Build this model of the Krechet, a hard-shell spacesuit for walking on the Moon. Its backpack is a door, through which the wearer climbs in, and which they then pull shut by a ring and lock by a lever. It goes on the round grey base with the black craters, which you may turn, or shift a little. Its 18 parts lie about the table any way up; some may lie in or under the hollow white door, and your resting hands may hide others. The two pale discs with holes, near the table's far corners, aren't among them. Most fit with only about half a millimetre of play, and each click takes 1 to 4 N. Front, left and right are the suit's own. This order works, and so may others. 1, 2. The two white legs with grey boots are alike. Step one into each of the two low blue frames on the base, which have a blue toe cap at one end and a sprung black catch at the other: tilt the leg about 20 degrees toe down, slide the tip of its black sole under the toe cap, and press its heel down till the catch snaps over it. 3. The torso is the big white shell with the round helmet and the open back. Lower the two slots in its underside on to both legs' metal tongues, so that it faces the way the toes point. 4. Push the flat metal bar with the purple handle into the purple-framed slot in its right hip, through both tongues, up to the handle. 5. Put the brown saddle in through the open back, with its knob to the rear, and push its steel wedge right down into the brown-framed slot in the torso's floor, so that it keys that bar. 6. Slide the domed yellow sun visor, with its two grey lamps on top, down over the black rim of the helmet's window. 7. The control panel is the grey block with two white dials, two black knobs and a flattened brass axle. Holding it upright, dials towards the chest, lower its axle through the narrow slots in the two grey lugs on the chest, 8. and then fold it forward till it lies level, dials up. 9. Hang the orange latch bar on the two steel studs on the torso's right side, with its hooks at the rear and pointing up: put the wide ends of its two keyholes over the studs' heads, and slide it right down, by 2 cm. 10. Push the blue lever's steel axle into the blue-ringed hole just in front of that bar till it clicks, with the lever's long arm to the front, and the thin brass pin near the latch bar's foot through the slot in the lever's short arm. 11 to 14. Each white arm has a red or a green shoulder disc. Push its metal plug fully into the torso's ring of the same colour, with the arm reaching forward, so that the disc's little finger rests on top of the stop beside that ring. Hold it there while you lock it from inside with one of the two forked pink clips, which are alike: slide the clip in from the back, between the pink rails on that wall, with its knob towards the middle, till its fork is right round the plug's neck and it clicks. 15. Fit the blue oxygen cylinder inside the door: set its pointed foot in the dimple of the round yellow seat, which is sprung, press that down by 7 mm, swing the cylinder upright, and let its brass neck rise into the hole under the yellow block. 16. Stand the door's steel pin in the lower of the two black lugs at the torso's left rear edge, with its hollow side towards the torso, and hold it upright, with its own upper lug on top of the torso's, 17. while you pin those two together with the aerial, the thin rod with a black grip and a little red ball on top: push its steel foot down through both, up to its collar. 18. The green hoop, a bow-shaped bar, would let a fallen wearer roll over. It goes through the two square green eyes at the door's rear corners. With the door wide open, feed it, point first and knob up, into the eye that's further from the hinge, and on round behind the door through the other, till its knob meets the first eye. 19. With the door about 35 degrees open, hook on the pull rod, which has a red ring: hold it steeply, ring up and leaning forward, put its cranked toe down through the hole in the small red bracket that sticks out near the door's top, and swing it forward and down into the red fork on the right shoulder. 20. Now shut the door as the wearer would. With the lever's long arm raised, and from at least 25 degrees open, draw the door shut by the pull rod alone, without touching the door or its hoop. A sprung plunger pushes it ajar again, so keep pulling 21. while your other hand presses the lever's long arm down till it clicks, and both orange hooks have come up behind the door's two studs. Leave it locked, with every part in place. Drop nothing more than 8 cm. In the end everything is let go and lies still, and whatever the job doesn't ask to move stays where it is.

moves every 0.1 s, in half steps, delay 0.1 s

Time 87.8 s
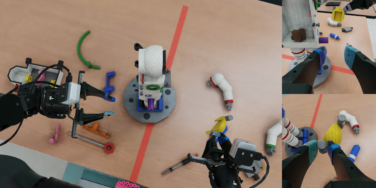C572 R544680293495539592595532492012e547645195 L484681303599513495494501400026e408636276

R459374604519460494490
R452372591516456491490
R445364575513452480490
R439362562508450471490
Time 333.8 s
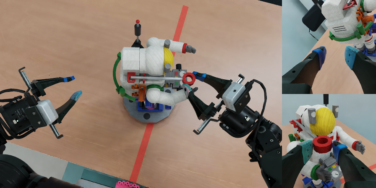C572 R525658312424498565565501576028e572633232 L467660308580519557535563431027e401631236

L578572467566506541500
L581578470566506541500
L596582472564506540500
L607582475561504538500
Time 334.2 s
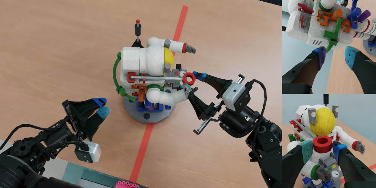C572 R525658312424498565565501576028e572633232 L482674302578516561503596471027e408643237

L625562486550502529500
L634544496540500524500
L610514507526498511500e537542635
L587502506520502511500
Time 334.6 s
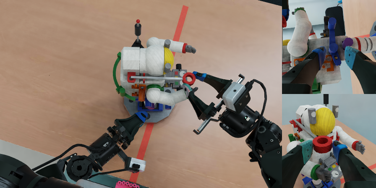C572 R525658312424498566566501576028e572633232 L505685300574510567484599502027e423658242

L551500502510504507500
L520496503
hold
hold
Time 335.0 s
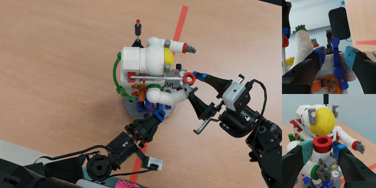C572 R525658312424498566566501576028e572633232 L513686300574509566480598508027e427661253

hold
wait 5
L512500511
L523502522498502501500
L526500526
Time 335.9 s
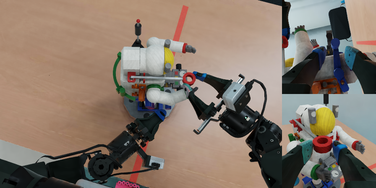C572 R525658312425498566566501575028e572633232 L514686301574509566480598509027e428661254

L523502522e517500543
L515504514e509496545
L510500507
L499504504
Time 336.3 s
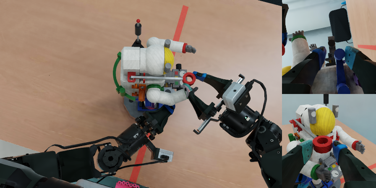C572 R525658312425498566566501575028e572633232 L519685305575509566481598508027e432662260

L497504503
L496504501
L496504501
L496504501
L496502501
L496502501
hold
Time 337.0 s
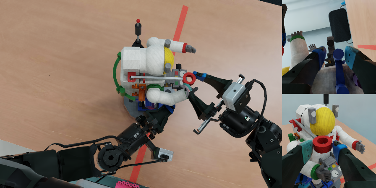C572 R525658312425498566566501575028e572633232 L519686305575510566480598508027e432662261

L499506498
L499512498
L499512496
L499512496e502496522
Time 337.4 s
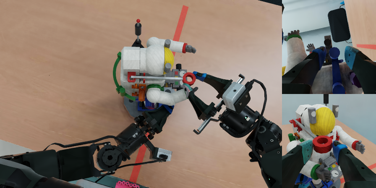C572 R525658312425498566566501575028e572633232 L518687306575510566480598508027e432661261

L501512496e503496524
L502508499
L496510501
L494512500
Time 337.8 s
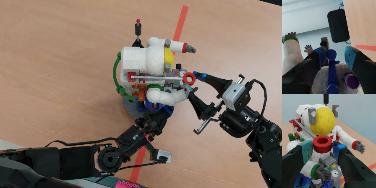C572 R525658312425498566566501575028e572633232 L519689305575509565481598508027e432661264

L494512500
L492514502
L490518503
L490518503
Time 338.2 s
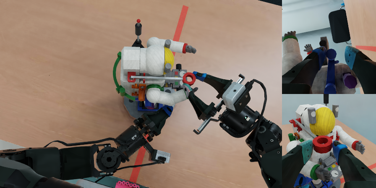C572 R525658312425498566566501575028e572633232 L518691305575509565481598509027e432661264

L492514500
L491512498
L491512498
L489512497
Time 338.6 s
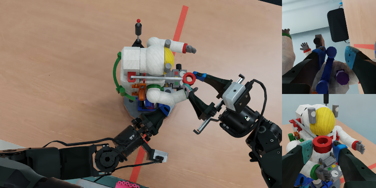C572 R525658312425498566566501575028e572633232 L516692305575509566481598509027e432661264

L489514497
L491512498
L491512498
L489510499
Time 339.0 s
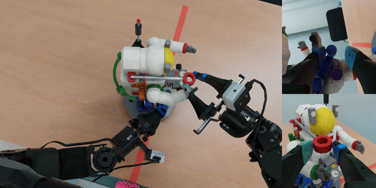C572 R525658312425498566566501575028e572633232 L515694306575509566481598508027e432661264

L489512499
L493508498
L498504499
L498504499
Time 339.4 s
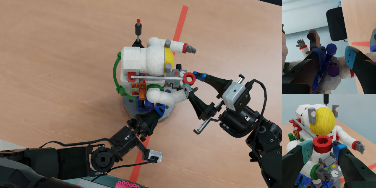C572 R525658312425498566566501575028e572633232 L514695306575509566481598509027e431661263

L498504499
L498504499
L498504499
hold
R500500500500500500514 L499502498
R500500500500500500514 L500500500
R523500479500500500512 L483478486
R541500457 L469454474
R555526440493500492500 L453452466499504496500
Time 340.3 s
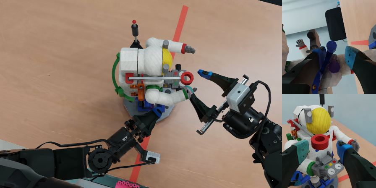C572 R530657309426498567567499574040e573631229 L509693303574512566478597507027e426658263

R554552436485502484500 L450460465498508494500
R544558443482504482500 L409478483491524492500
R533550455483502486500 L378486496484540488500
R511528474491500492500 L360494535485548492500
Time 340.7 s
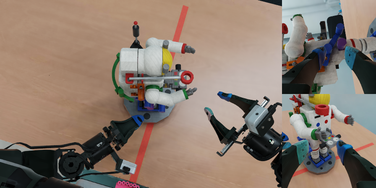C572 R539665300428511569569498573040e575626224 L496688298583511555485599503027e414651263

R500512487 L369492557486552489500
R494504493 L410488568493536492500
R494504495 L432492566496524493500
R494502495 L464492548501510496500e515522495
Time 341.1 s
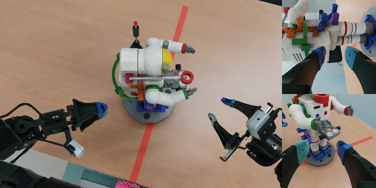C572 R541668299429514569569497572040e575625222 L476688306596511527489599496027e406642264

R494502495 L496494522e511520488
R495502497 L506496500
L505500496
L506498498
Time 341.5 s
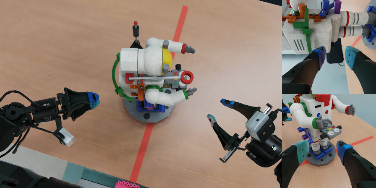C572 R541668298429515569569497572040e575625222 L473687310596510525491600497027e408644263

L506498500
L506498500
L504498501
hold
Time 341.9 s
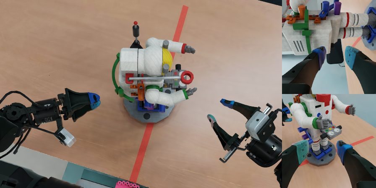C572 R541668298429515569569497572040e575625222 L474688310596510524491600497027e408644263

hold
hold
hold
hold
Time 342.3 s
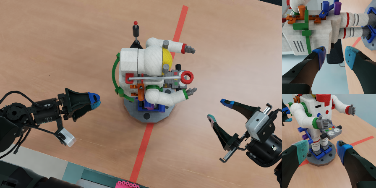C572 R541668298429515569569498572040e575625222 L474687310596509525491600497027e408644263

hold
hold
hold
hold
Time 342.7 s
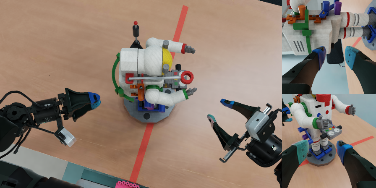C572 R541668298429515569569498572040e575625222 L474687310596509525491600497027e408644263

hold
hold
hold
hold
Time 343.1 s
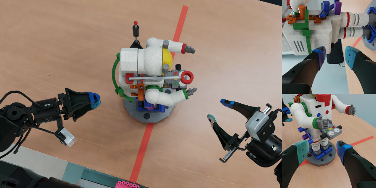C572 R541668298429515569569498572040e575625222 L474687310596509525491600497027e408644263

done
